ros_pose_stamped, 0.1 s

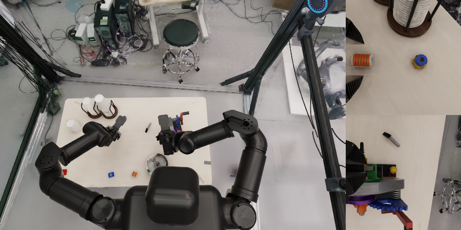R 390 41 191, 49 10 -86, 18 -98 0, 12. L 451 380 27, 42 17 -89, -48 -79 -38, 48. Camera 48 -5 1288, 38 0 -93, 0 -100 -1
right_pose: {position: {x: 0.3903, y: 0.0411, z: 0.1913}, orientation: {x: -0.961, y: -0.088, z: -0.260, w: 0.026}}
right_gripper: {position: 0.0119}
left_pose: {position: {x: 0.4513, y: 0.3796, z: 0.0270}, orientation: {x: -0.930, y: 0.287, z: -0.179, w: 0.147}}
left_gripper: {position: 0.0480}

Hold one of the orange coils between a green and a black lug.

right_pose: {position: {x: 0.3904, y: 0.0410, z: 0.1913}, orientation: {x: -0.961, y: -0.088, z: -0.260, w: 0.026}}
right_gripper: {position: 0.0000}
left_pose: {position: {x: 0.4543, y: 0.3808, z: 0.0202}, orientation: {x: -0.930, y: 0.286, z: -0.179, w: 0.147}}
left_gripper: {position: 0.0486}
